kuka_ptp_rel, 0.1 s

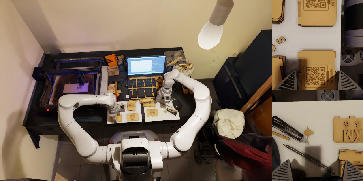R joints 37 -47 -129 -81 -19 53 48, 500 -272 81, -1 0 -100, 3 100 0, 102. L joints -29 42 121 -119 -54 61 -25, 402 150 20, 0 -1 -100, -100 0 0, 76. Camera -165 7 1399, 52 -3 -86, -7 -100 0

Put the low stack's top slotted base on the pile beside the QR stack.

R: PTP_REL {A1 -0.20, A2 0.79, A3 0.01, A4 -0.38, A5 1.06, A6 -1.46, A7 0.64}
R: GRIP(104.2)
L: PTP_REL {A1 -0.64, A2 0.10, A3 -0.08, A4 -0.24, A5 -0.14, A6 0.17, A7 -0.42}
L: GRIP(75.6)
